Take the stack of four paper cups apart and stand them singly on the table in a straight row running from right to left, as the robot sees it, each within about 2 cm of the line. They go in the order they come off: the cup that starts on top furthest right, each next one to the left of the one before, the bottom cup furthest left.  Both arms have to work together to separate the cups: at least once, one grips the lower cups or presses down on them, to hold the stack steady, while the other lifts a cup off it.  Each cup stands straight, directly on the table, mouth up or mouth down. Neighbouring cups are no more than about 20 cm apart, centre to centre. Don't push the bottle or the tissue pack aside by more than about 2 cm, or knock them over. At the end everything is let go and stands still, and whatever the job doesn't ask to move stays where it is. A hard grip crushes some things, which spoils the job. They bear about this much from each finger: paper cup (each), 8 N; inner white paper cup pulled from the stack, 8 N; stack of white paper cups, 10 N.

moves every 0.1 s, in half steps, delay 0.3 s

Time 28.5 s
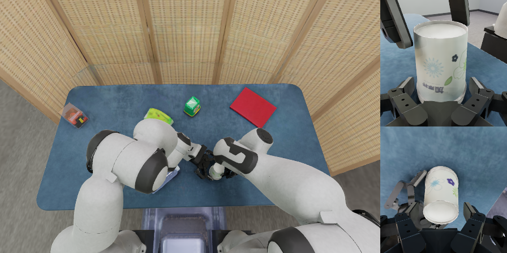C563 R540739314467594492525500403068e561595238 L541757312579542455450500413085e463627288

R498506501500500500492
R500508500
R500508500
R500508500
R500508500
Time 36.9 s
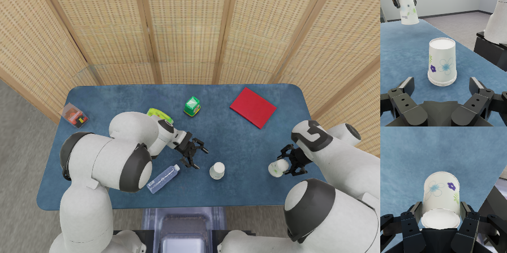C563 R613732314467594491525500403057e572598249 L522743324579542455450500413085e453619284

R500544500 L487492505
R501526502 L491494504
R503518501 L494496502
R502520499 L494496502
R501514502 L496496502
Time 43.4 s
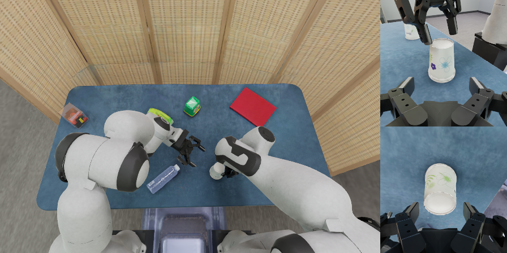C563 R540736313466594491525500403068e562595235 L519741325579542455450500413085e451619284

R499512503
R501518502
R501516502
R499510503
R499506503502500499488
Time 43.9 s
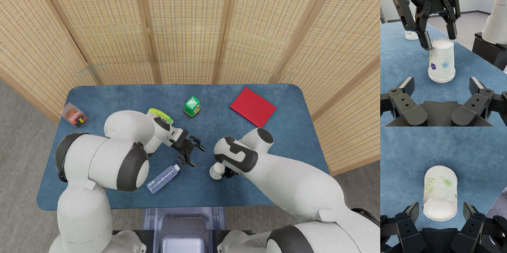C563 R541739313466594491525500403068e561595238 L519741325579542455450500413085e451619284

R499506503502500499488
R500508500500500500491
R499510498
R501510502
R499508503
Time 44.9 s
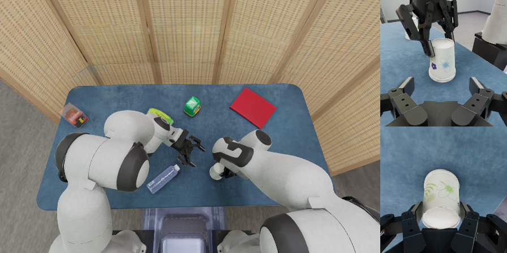C563 R541743314466594491525500403056e559596243 L519741325579542455450500413085e451619284

R500500500
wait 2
R500488500
R500476500
R499446498
R501426497
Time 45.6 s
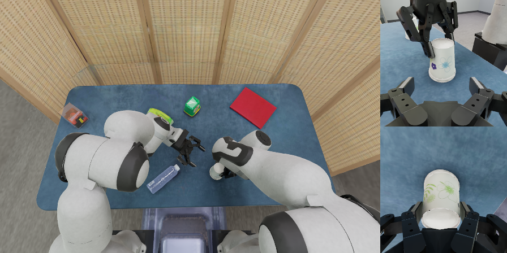C563 R541743314466594491525500403056e560596240 L519741325579542455450500413085e451619284

R503402497
R500392496
R500434496
R501480497
R503516497
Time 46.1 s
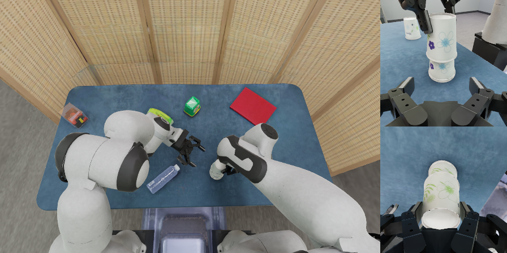C563 R540721314466594492525501403056e564595226 L519741325579542455450500413085e451619284

R501508502
R496496502
hold
hold
hold
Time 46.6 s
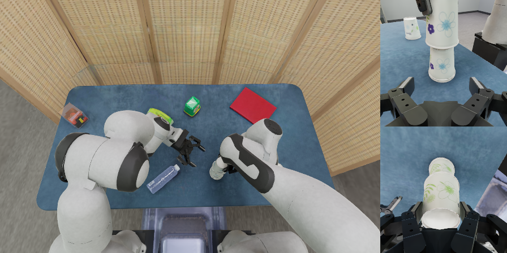C563 R541721314466594492525500403056e565595220 L519741325579542455450500413085e451619284

hold
R530502500
R561500501
R584500500
R552498500
R544500501
R556504501
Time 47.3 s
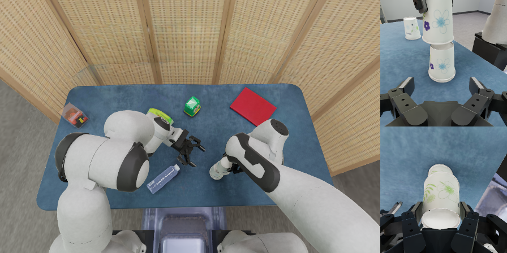C563 R550721314466594492524500403056e566595220 L519741325579542455450500413085e451619284

R582506501
R556502501
R544510501
R553518502
R578524500
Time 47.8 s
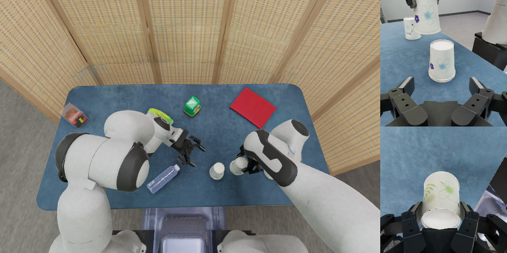C563 R565721314466594492524500403056e567595222 L519741325579542455450500413085e451619284

R555514501
R538522502
R542534502
R563550500
R544532501
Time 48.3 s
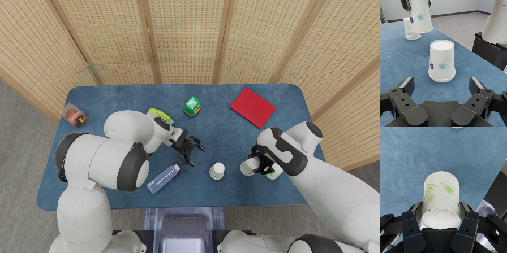C563 R576726314466594492525500403056e568595230 L519741325579542455450500413085e451619284

R521530504
R510532504
R518544501
R516536502
R510522504
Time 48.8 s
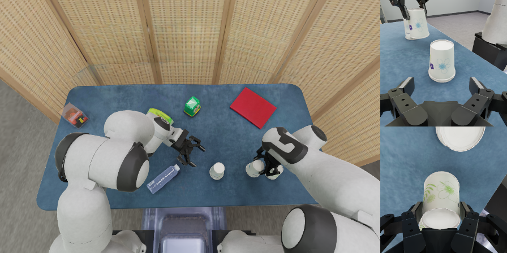C563 R586735314466594491525500403056e568596240 L519741325579542455450500413085e451619284

R510518503
R509518501
R505510502
R503508501
R501512502
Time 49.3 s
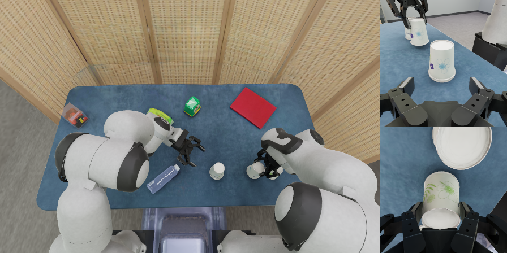C563 R588742314466594491525500403056e568597248 L519741325579542455450500413085e451619284

R503518501
R503514501
R502506504
R501502502
R500502500500500500512
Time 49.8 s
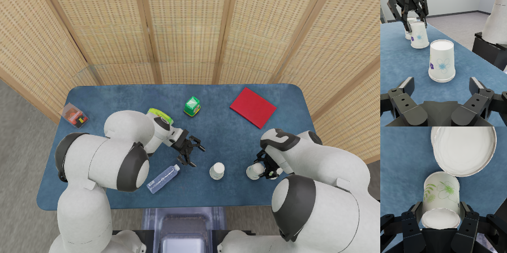C563 R589746314466594491525500403056e568598252 L519741325579542455450500413085e451619284

R500502500500500500512
R501502502500500500509
hold
hold
hold
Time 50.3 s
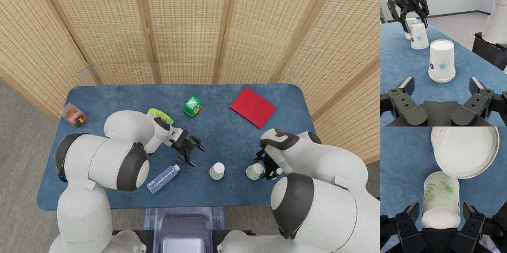C563 R588746314466594491524500403068e567599253 L519741325579542455450500413085e451619284

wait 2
R500470500
R500440500
R481430497
R466446492
R442486491
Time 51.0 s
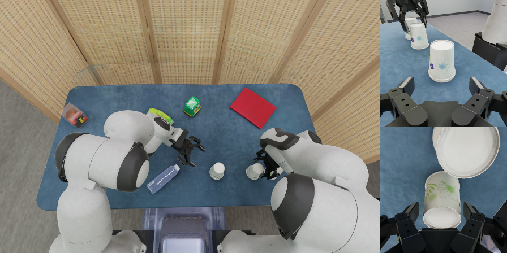C563 R588741315466594491525500403068e567598249 L519741325579542455450500413085e451619284

R430500498
R428504499
R430500498
R430498498
R430500498
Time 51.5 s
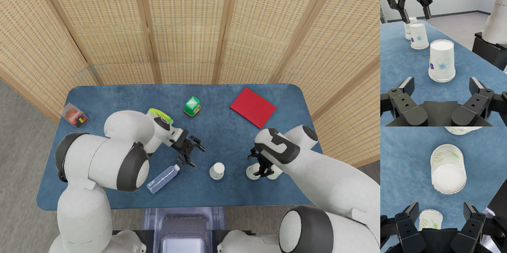C563 R574735314466594491525499403068e567595238 L519741325579542455450500413085e451619284

R430502498
R432502498
R436500498
R458500498
R470500500
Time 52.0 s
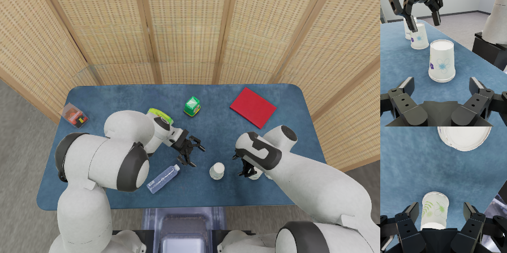C563 R555735314466594491525500403068e564595235 L519741325579542455450500413085e451619284

R471498499
R465498499
R471500499
R481500497
R486500497
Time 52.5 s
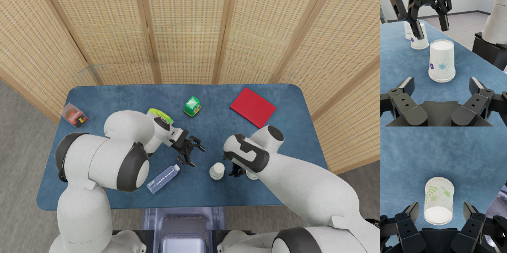C563 R546736314466594491525500403068e563595235 L519741325579542455450500413085e451619284

R484500498
R485498500
R485500500
R487500499
R493500499
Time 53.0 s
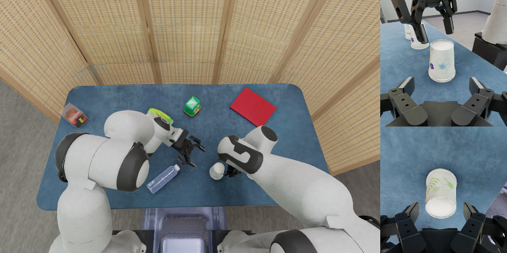C563 R542736314466594491525500403068e562595235 L519741325579542455450500413085e451619284

hold
hold
hold
R501506497
R501512497
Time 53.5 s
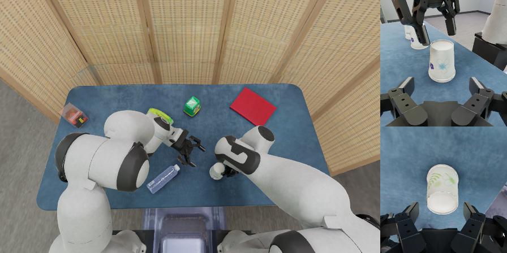C563 R541736314466594491525500403068e562595236 L519741325579542455450500413085e451619284

R501516497
R500516500
R498514501
R498514501
R500516500
R500514500
R500510500502500499486
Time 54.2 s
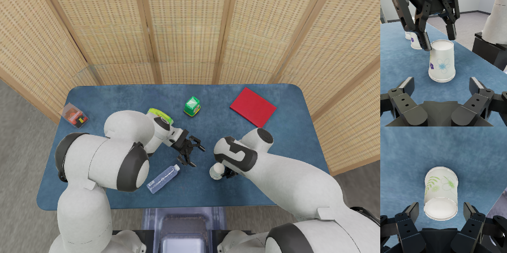C563 R541740314466594491525500403068e561595239 L519741325579542455450500413085e451619284

R498508501502500499486
R500508500500500500489
R500508500
R501508502
R499506503
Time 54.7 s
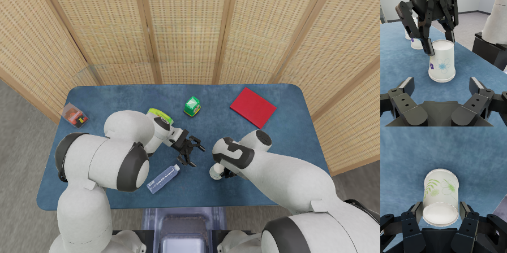C563 R541742313467594492524500403054e560596242 L519741325579542455450500413085e451619284

R498508501
R499508503
R501508502
R501510502
R500500500
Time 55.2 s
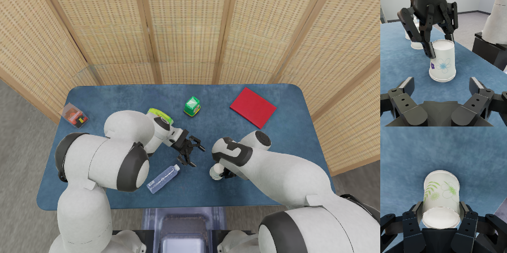C563 R541744313466594491524500403054e559596244 L519741325579542455450500413085e451619284

hold
hold
hold
R500488500
R500476500
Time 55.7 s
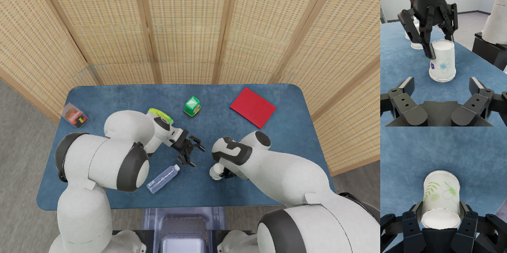C563 R541744313466594491524500403054e559596243 L519741325579542455450500413085e451619284

R499446498
R503426497
R503402497
R502394495
R500434496
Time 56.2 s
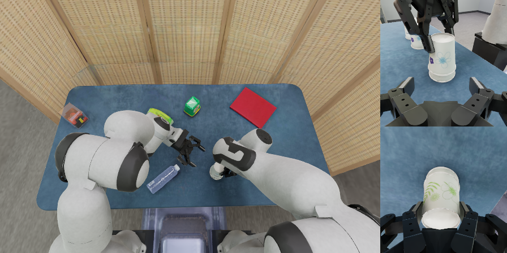C563 R541735314466594492524500403054e562595235 L519741325579542455450500413085e451619284

R501480497
R501514497
R501508502
R497496503
hold
